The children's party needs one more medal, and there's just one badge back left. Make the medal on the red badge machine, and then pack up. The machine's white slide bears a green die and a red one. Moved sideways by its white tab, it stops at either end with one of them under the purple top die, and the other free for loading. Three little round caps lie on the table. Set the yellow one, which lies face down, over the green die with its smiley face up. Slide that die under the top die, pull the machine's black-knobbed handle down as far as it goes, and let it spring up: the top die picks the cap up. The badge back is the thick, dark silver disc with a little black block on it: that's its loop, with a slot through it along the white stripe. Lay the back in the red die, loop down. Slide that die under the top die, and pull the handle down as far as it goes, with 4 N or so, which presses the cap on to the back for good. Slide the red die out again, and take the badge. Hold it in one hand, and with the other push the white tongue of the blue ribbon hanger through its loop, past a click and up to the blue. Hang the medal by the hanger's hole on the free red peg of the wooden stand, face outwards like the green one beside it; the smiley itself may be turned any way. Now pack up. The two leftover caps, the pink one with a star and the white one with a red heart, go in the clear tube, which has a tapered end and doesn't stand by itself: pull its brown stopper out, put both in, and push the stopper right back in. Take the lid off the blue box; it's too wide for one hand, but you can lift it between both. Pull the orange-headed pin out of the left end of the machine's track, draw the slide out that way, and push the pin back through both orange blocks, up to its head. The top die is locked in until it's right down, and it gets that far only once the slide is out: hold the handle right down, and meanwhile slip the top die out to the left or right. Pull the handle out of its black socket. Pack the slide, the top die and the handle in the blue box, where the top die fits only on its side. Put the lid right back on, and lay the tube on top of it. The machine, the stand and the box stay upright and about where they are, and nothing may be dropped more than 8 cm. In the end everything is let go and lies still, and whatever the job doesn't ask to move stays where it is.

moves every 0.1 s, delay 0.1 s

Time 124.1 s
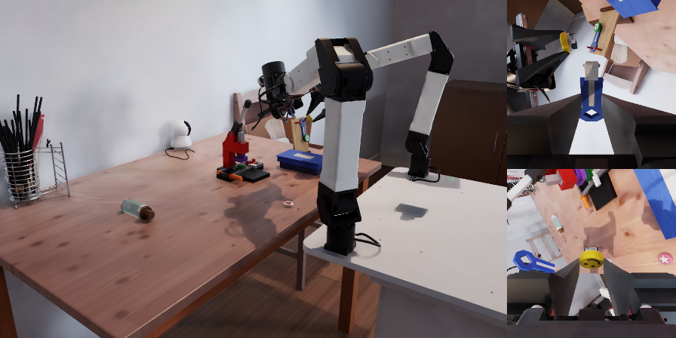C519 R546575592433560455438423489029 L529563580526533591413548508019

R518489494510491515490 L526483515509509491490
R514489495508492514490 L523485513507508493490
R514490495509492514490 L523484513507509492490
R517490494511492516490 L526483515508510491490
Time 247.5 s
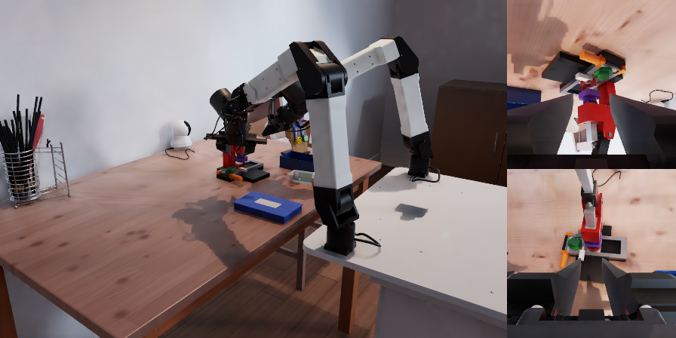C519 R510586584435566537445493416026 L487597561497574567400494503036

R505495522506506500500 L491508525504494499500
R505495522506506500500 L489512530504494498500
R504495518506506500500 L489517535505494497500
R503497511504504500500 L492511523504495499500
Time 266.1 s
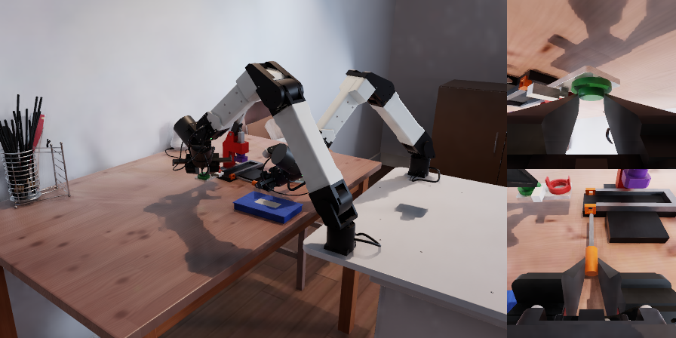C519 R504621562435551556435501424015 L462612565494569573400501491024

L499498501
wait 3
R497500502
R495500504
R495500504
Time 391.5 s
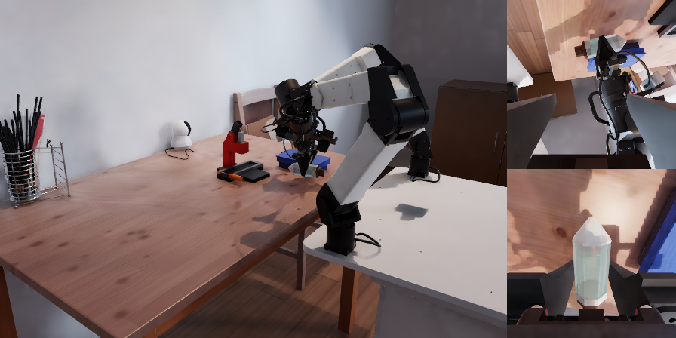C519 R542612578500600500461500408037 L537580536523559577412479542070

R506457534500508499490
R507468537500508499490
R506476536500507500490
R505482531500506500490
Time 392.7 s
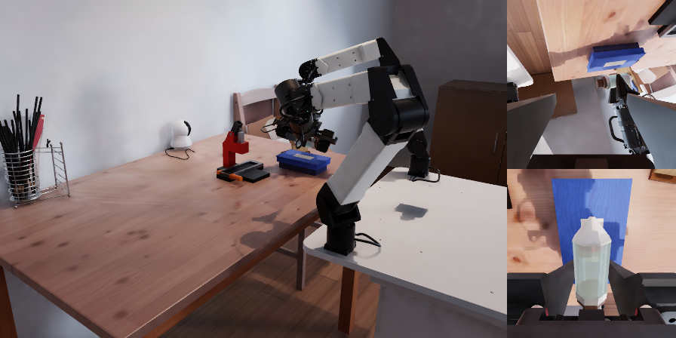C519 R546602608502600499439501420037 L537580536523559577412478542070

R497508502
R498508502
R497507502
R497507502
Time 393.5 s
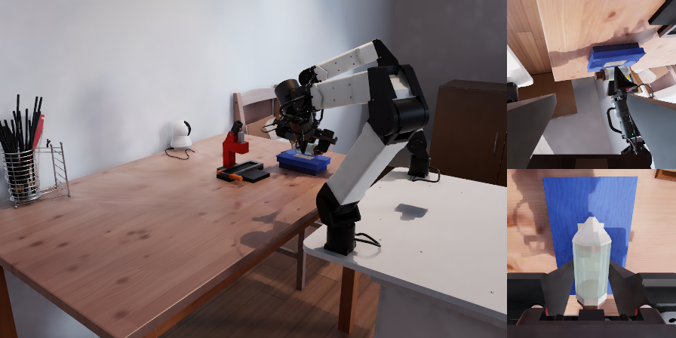C519 R546608608502600499439501421037 L537580536523559577412478542070

R498499502
R498499502
R498499502
R498499502
R498499502
R498499501
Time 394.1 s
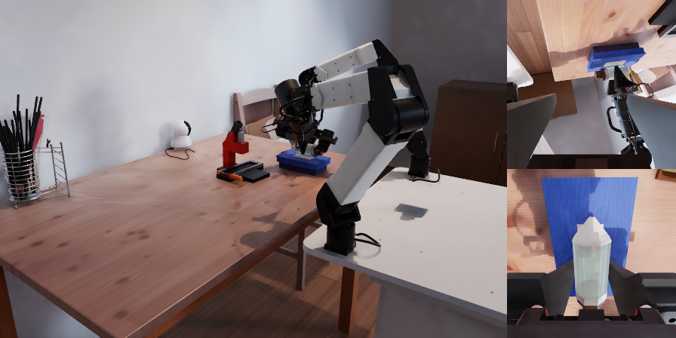C519 R546608609502600499439500420037 L537580536523559577412478542070

hold
hold
hold
R499503500
R500506500
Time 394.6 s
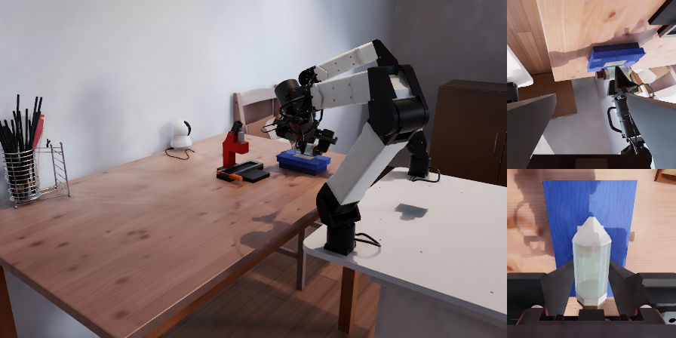C519 R546608609501600500440500420037 L537580536523559577412478542070

R500508500
R501509500
R500509500
R500505500
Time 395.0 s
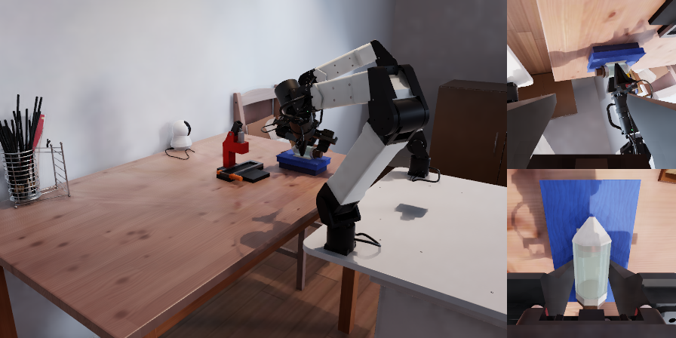C519 R546611609501600500440500420037 L537580536523559577412478542070

R500500500
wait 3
R500500500500500500514
R500500500500500500512
R500500500500500500509
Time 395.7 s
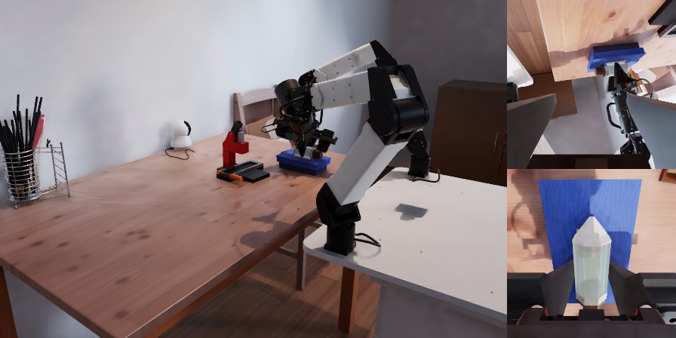C519 R545611609501600500440500420042 L537580536523559577412478542070

hold
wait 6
R501494500 L493500496499497500500
R501488500 L485500492499493500500
R501478500 L475500486499489499500
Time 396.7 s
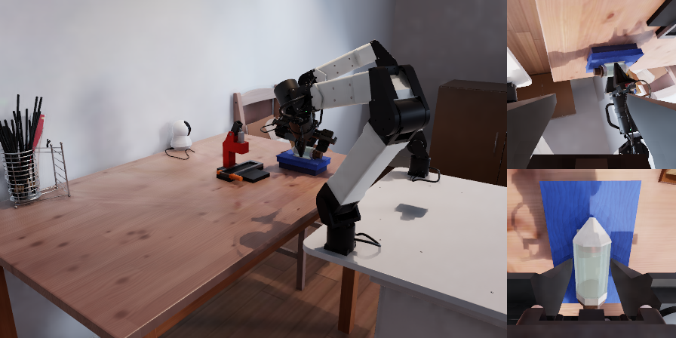C519 R545610609501600500440500420047 L535580535519559578410478539070

R502471499 L469501483500486499500
R503477499 L478502487500490499500
R511476496 L479502487499490500500
R518471494 L475501485499488499500
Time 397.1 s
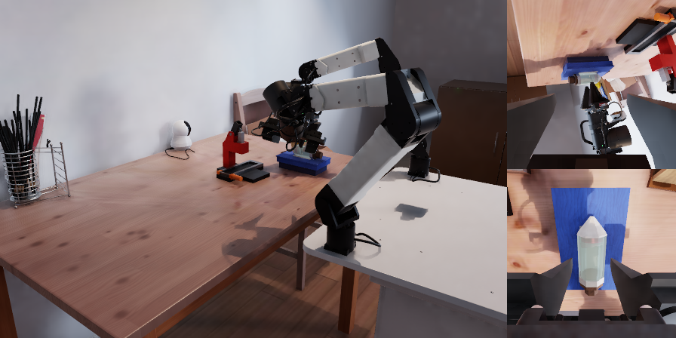C519 R545602609500600500440500420047 L525580530507559580406478525070

R517472495 L477502486499490499500
R521475493 L478502487500490499500
R527477491 L476501486500489500500
R527479491 L477501487500489500500
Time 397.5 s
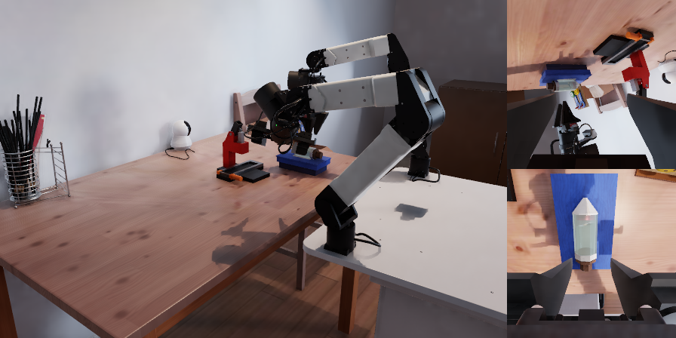C519 R552592608500600500440500420047 L515580525495559580403479510070

R528482491 L477500487500489500500
R529484491 L476500488500489500500
R527485491 L478500489500490499500
R519489493 L484500492500493500500
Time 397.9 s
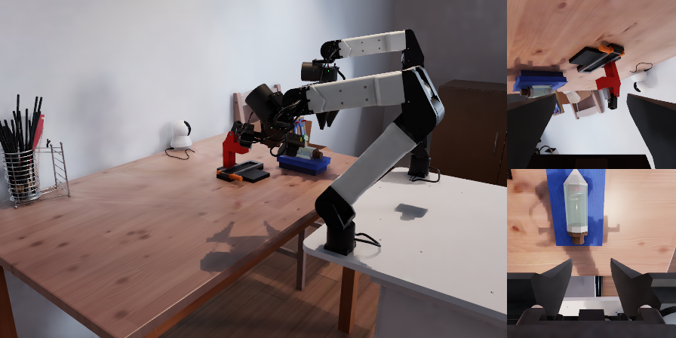C519 R562585605500600500440500420047 L506580520484560579402479496070

R510495496 L486499493500494500500
R504498498 L486499494500494500500
R501499498 L487500494500494500500
R501498499 L489499495500495500500
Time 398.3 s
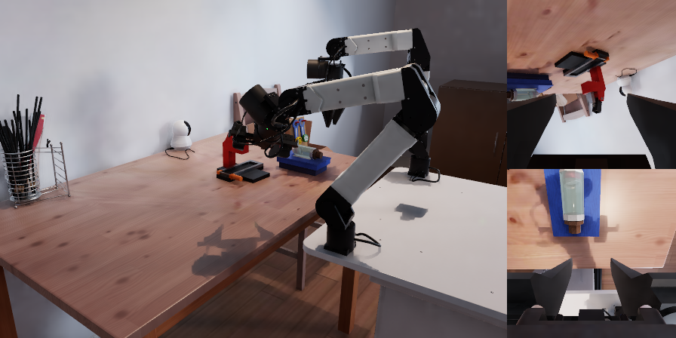C519 R566583604501600500440500420047 L501580517478560577403479488070

R501498499 L490500495500495500500
R501498499 L491500496500496500500
R501499499 L491500496500496500500
L492500496500496500500
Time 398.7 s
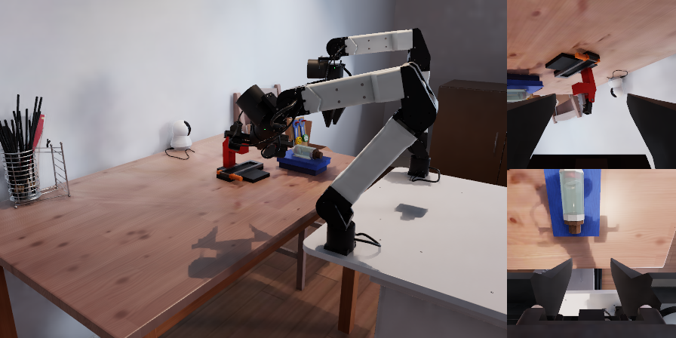C519 R566583604500600500440500420047 L498580516474559576404479484070

L493500496500496500500
L495500497
L497500499
hold
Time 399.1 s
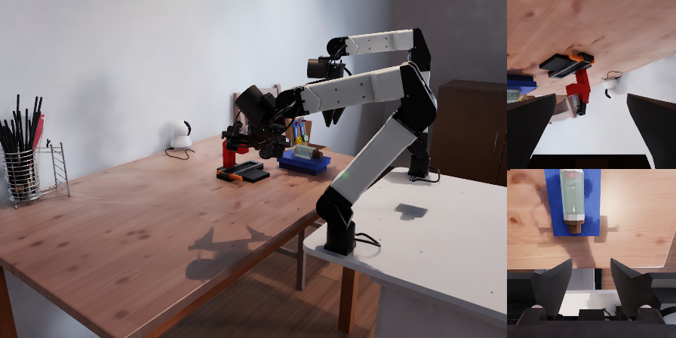C519 R566583604500600500440500420047 L496580515471559576404479481070

hold
L498500499
L498500499
hold
hold
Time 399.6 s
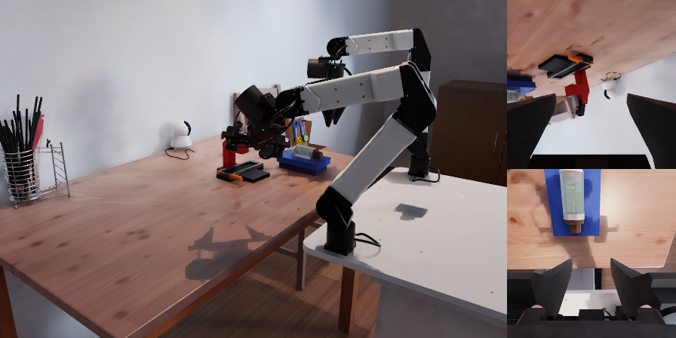C519 R566583604500600500440500420047 L496580515471559575404479480070

hold
hold
hold
hold
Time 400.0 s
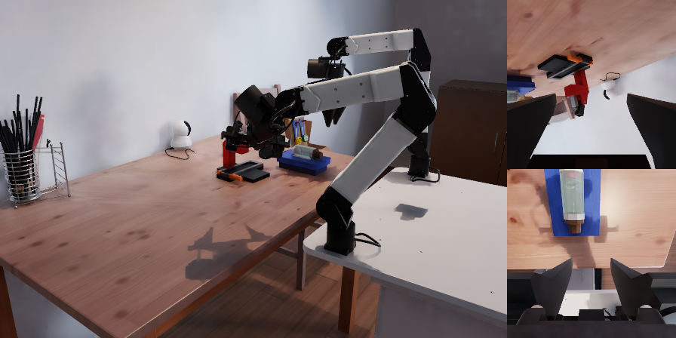C519 R566583604500600500440500420047 L496580515471559575404479480070

hold
hold
hold
hold
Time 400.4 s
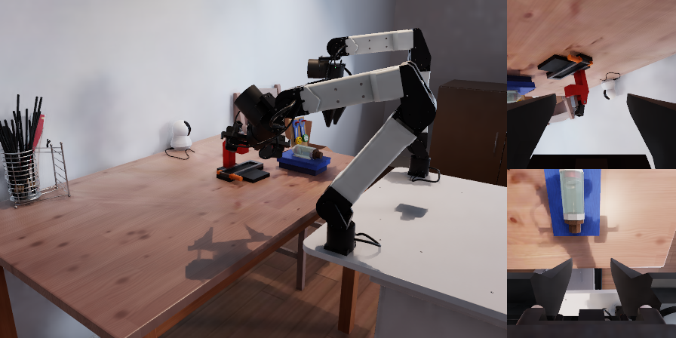C519 R566583604500600500440500420047 L496580515471559575404479480070

hold
hold
hold
hold
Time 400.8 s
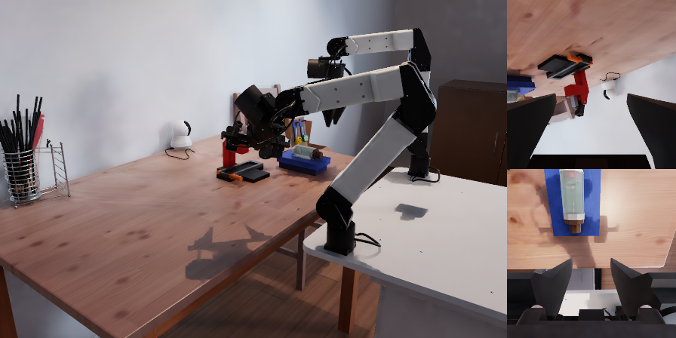C519 R566583604500600500440500420047 L496580515471559575404479480070

done
